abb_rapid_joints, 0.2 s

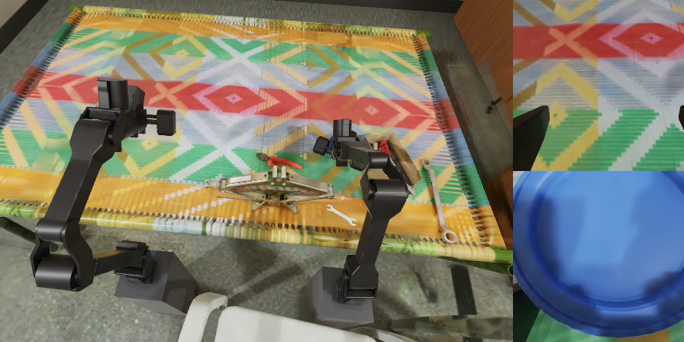R joints 5 118 71 -10 15 22, 484 -305 17, 54 -21 -81, -37 -93 0, 86. L joints -1 68 74 -44 -1 0, 348 298 300, 78 1 -62, 0 -100 -1, 86. Camera -160 -27 885, 53 3 -85, 9 -100 2
T_ROB_R: MoveAbsJ [4.6,118.3,71.0,-9.8,15.0,22.3], vmax, fine, tool0;
T_ROB_R: g_MoveTo 86.0;
T_ROB_L: MoveAbsJ [-1.0,68.3,73.8,-44.0,-1.1,-0.4], vmax, fine, tool0;
T_ROB_L: g_MoveTo 86.0;

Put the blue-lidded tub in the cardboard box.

T_ROB_R: MoveAbsJ [4.7,118.3,71.1,-9.8,15.3,22.1], vmax, fine, tool0;
T_ROB_R: g_MoveTo 73.5;
